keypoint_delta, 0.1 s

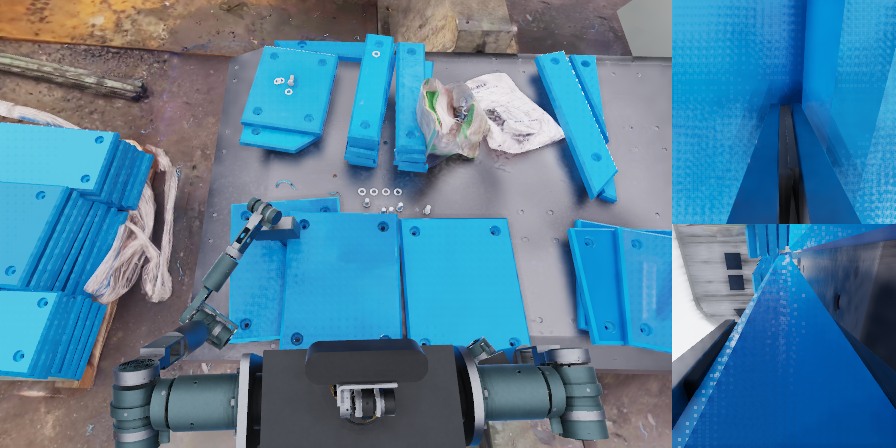R 193 1328 108, -6 4 100, -1 100 -4, 35. L -169 1343 450, 19 98 -5, 98 -20 -1, 0. Camera 1396, 0 93 36, 100 -1 0

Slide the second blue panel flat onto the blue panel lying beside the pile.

R502500499499535499499465501 L504499502500500498500500498
